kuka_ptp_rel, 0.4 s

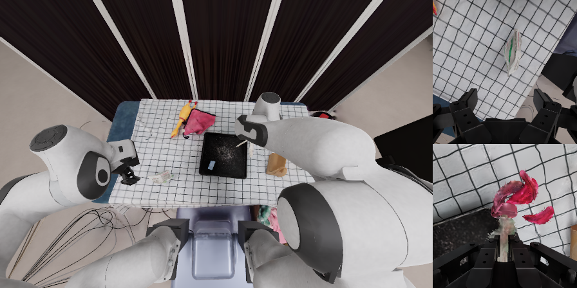R joints 14 19 -10 -125 5 143 -22, 555 -211 108, -2 -1 -100, -38 -93 1, 10. L joints 22 -40 -7 -161 -6 121 37, 309 331 263, 0 0 -100, -89 -46 0, 75. Camera 194 -15 852, 38 1 -92, 3 -100 0

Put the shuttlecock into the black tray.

R: PTP_REL {A1 5.22, A2 -1.25, A3 1.05, A4 -1.65, A5 -1.38, A6 0.32, A7 14.26}
R: GRIP(10.1)
L: GRIP(75.1)
